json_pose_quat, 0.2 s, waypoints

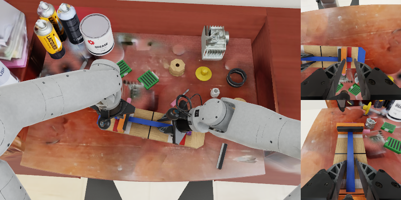R 390 -28 43, 10 65 -75, 99 -16 0, 29. L 387 123 107, 0 0 -100, 11 99 0, 30. Camera 103 -12 972, 38 2 -93, 6 -100 0
{"right": {"position": [0.390, -0.028, 0.043], "rotation": [0.231, -0.713, -0.605, -0.268], "gripper": 0.029}, "left": {"position": [0.387, 0.123, 0.107], "rotation": [0.000, 0.054, 0.999, 0.000], "gripper": 0.030}}

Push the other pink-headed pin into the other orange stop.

{"right": {"position": [0.389, -0.034, 0.050], "rotation": [0.231, -0.712, -0.608, -0.265], "gripper": 0.031}, "left": {"position": [0.388, 0.123, 0.107], "rotation": [0.001, 0.055, 0.998, -0.004]}}
